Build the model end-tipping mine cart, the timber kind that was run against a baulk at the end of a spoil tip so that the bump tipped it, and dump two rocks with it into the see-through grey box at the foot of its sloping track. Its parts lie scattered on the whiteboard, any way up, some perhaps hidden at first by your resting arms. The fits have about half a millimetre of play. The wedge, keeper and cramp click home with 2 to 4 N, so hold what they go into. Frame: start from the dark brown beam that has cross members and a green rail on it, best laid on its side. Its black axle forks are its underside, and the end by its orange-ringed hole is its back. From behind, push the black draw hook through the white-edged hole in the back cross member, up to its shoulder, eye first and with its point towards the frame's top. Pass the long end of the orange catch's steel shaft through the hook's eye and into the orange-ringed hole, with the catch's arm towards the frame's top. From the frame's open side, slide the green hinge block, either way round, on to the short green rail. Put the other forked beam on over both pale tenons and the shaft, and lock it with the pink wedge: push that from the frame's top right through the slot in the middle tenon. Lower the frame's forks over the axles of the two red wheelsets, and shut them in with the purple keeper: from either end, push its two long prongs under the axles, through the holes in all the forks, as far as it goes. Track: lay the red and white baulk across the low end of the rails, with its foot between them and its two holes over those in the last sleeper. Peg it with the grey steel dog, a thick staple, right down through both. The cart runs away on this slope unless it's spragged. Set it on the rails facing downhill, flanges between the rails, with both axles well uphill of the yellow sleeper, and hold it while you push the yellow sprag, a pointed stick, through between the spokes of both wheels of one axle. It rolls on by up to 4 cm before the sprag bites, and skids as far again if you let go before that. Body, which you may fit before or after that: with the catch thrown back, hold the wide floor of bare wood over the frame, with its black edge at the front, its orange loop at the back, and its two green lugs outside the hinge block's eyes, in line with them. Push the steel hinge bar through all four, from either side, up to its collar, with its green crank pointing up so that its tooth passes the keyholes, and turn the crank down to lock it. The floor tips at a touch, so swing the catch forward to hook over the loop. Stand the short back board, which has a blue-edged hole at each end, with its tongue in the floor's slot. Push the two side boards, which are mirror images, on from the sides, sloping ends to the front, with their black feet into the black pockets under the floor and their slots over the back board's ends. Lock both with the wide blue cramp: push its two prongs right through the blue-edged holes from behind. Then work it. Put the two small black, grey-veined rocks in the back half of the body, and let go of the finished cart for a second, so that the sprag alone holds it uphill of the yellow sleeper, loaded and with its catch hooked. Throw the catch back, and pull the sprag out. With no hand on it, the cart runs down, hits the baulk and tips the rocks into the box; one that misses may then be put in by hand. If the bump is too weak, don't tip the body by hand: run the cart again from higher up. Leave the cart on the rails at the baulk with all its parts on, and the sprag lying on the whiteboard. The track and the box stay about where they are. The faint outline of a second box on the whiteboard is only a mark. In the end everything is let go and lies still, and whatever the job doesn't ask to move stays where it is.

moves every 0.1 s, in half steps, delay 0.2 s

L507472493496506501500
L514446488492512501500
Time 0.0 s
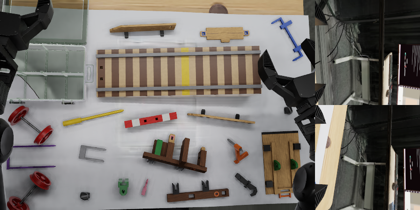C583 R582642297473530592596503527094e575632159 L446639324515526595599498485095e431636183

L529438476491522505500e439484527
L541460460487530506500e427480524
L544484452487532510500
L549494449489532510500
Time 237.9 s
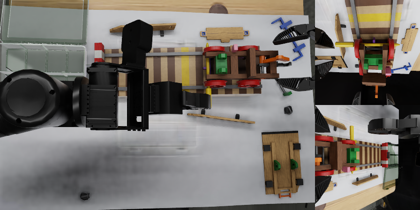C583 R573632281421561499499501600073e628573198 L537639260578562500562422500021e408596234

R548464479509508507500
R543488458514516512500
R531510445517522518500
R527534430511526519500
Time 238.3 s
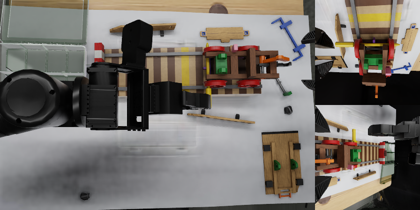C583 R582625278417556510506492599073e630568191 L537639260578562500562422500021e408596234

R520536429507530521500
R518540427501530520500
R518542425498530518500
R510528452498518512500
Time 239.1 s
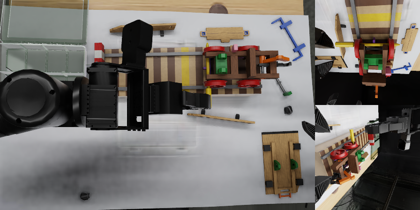C583 R590634257419533548548490587073e632558176 L537639260578562500562422500021e408596234

R511526448493530511500
R512542428485536510494
R511538430485536510494
R509534430485536508494
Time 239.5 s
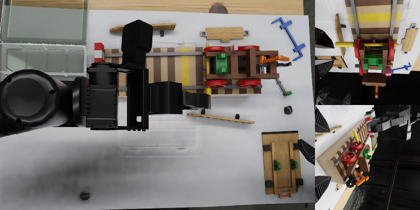C583 R592640247428531562565498576073e632556174 L537639260578562500562422500021e408596234

R507536432485534506500
R507534434486536504500e501504504
R505534437486536502500e501508504
R503536437484534500500
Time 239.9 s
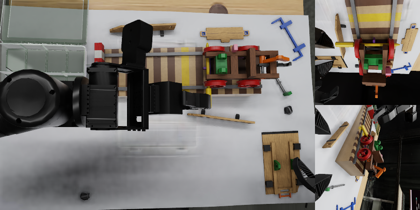C583 R596646235446534577583506555068e632556172 L537639260578562500562422500021e408596234

R504534441486536498500
R502534441487536496500
R503534445487536496500
R500520468492520497500
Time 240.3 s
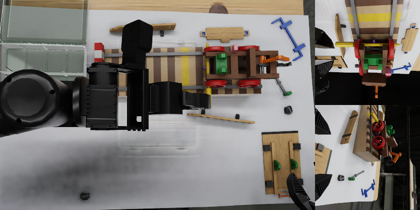C583 R598653223469542585595507531068e632558172 L537639260578562500562422500021e408596234

R496520474494516497500
R504524473495522493500
R496524472493520495500
R496514484496510499500
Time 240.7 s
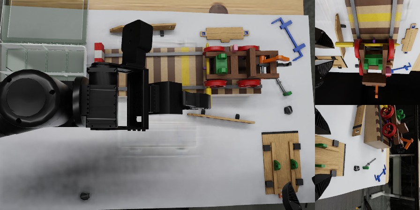C583 R599658216486548587599504514068e632562172 L537639260578562500562422500021e408596234

R495514497498504500500
R498518502500504498500
R498518502500504498500
R499516504500504498500
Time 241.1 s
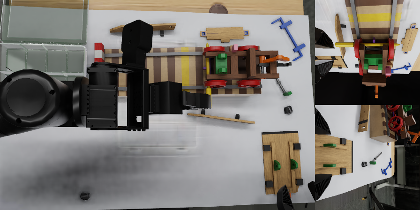C583 R599662215493550586600502507068e632567173 L537639260578562500562422500021e408596234

R501514504
R499514504500502500500
R501514506500504498500
R499508504
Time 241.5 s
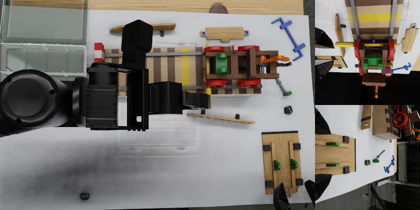C583 R599664215496551586600501504068e632569173 L537639260578562500562422500021e408596234

R499502504
R497500505
R497500505
R497500505
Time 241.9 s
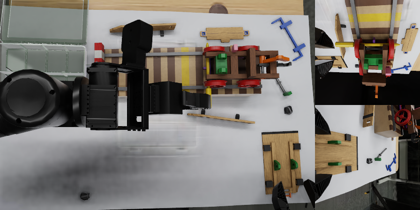C583 R599665215497551586600501503068e632571173 L537639260578562500562422500021e408596234

R496500503
R496500503
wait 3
R498506514
R497512525
R496510527
R496504515
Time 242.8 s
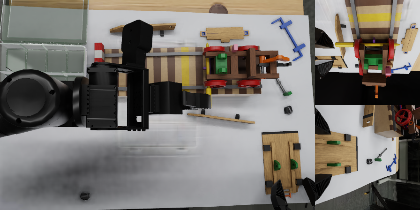C583 R599667218497551586600501503068e632571174 L537639260578562500562422500021e408596234

R497504510
R498508512
R498508514
R498506514
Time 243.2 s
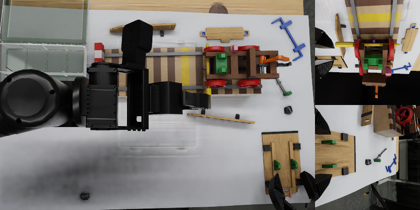C583 R599668221497551586600501503068e632572174 L537639260578562500562422500021e408596234

R500506512
R499504508
R499504506
R501504506
